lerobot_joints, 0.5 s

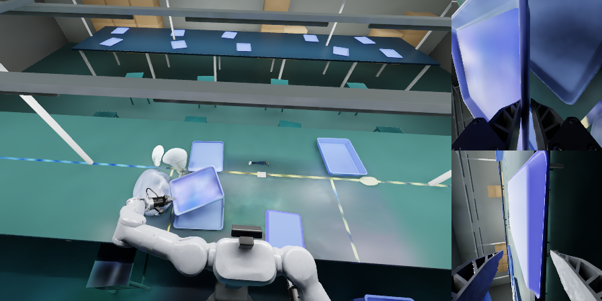R joints 13 61 -96 -87 117 -1 68, 23 -309 35, 96 6 -26, -26 2 -96, 56. L joints -23 -14 81 -65 55 -32 65, 374 431 147, 49 -72 -49, -10 52 -85, 11. Camera -122 73 1276, 64 3 -77, 6 -100 1
{"right_j1.pos": 13.0, "right_j2.pos": 61.4, "right_j3.pos": -96.1, "right_j4.pos": -86.8, "right_j5.pos": 116.7, "right_j6.pos": -0.9, "right_j7.pos": 67.7, "right_grip.pos": 67, "left_j1.pos": -22.5, "left_j2.pos": -14.2, "left_j3.pos": 81.2, "left_j4.pos": -64.7, "left_j5.pos": 55.1, "left_j6.pos": -31.7, "left_j7.pos": 64.9, "left_grip.pos": 13}

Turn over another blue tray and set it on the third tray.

{"right_j1.pos": 13.0, "right_j2.pos": 61.4, "right_j3.pos": -96.1, "right_j4.pos": -86.8, "right_j5.pos": 116.7, "right_j6.pos": -0.9, "right_j7.pos": 67.7, "right_grip.pos": 67, "left_j1.pos": -10.3, "left_j2.pos": -27.4, "left_j3.pos": 78.0, "left_j4.pos": -56.7, "left_j5.pos": 67.7, "left_j6.pos": -31.9, "left_j7.pos": 68.5, "left_grip.pos": 0}
